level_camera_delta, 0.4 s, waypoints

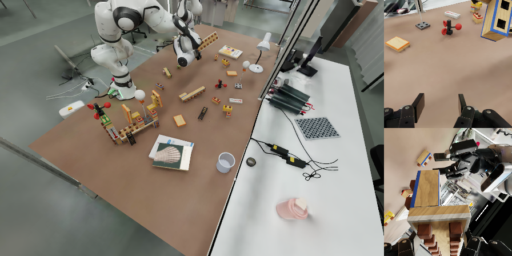R 86 614 1282, 32 16 93, -55 -77 33, 64. L 58 729 1438, 49 62 -61, -80 5 -59, 54. Camera 860, 5 80 60, 100 -6 0

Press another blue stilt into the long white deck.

R496435436500501501459 L524525596527468543499
